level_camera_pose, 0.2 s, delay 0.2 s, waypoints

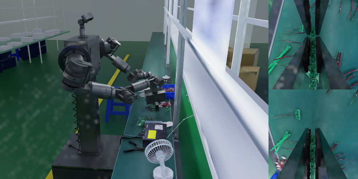R 194 845 1820, 16 97 17, -98 17 -7, 7. L 190 841 1853, 19 83 -53, -98 18 -7, 8. Camera 891, 0 34 94, 100 0 0
R548711705516597517402517493007 L548710713519583447402518493008

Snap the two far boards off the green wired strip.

R548711705516596524402518493002 L548710713518583447402518493002
